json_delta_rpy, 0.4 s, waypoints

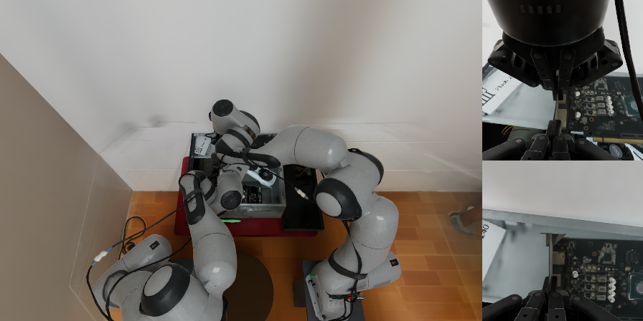R 538 84 204, 19 2 -98, 10 -100 0, 3. L 477 78 204, 79 8 -61, 10 -99 0, 3. Camera -89 17 1222, 48 0 -88, 0 -100 0

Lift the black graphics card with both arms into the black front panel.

{"right": {"position": {"x": -18.6, "y": -28.7, "z": 57.5}, "rotation": {"roll": 0.1, "pitch": 0.4, "yaw": 0.0}, "grip": 0.00}, "left": {"position": {"x": -18.4, "y": -28.2, "z": 56.8}, "rotation": {"roll": 0.0, "pitch": -0.1, "yaw": 0.1}, "grip": 0.00}}
